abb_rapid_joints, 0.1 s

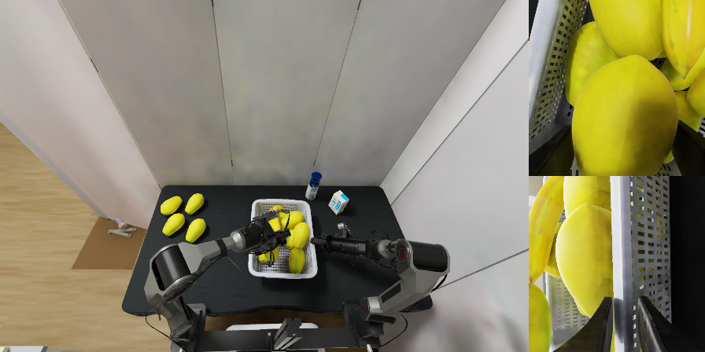R joints -8 95 -22 95 53 -79, 260 -166 104, 38 77 -52, -3 -55 -83, 14. L joints -57 97 -67 10 51 -81, 225 18 156, 23 -15 -96, 30 -93 21, 68. Camera -125 70 977, 64 -3 -76, -2 -100 3
T_ROB_R: MoveAbsJ [-8.4,94.8,-21.5,95.1,53.1,-79.3], vmax, fine, tool0;
T_ROB_R: g_MoveTo 14.2;
T_ROB_L: MoveAbsJ [-57.2,96.6,-67.3,9.9,50.9,-80.5], vmax, fine, tool0;
T_ROB_L: g_MoveTo 67.5;

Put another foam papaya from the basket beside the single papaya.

T_ROB_R: MoveAbsJ [-8.5,94.7,-21.5,95.0,52.6,-78.8], vmax, fine, tool0;
T_ROB_R: g_MoveTo 5.5;
T_ROB_L: MoveAbsJ [-52.7,89.9,-67.6,7.4,56.8,-73.1], vmax, fine, tool0;
T_ROB_L: g_MoveTo 44.6;
